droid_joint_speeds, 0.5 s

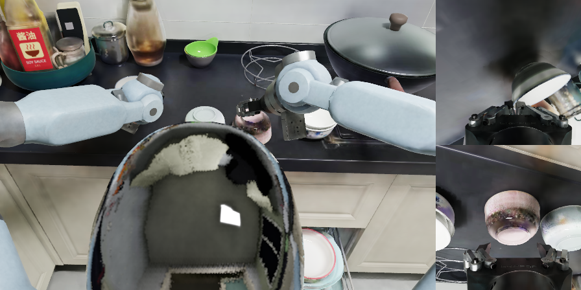R joints -107 -49 91 102 -34 30 -40, 621 -98 81, 68 21 -71, -29 96 0, 79. L joints 119 57 -84 -88 65 -23 44, 764 201 40, 87 13 -48, 12 88 45, 6. Camera -93 -10 631, 73 0 -69, 3 -100 2

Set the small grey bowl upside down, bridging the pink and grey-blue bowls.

[-0.25, 0.22, 0.23, -0.15, 0.49, -0.40, 0.46, 0.35, -0.08, -0.27, -0.25, -0.19, -0.31, 0.20, -0.15, 1.00]
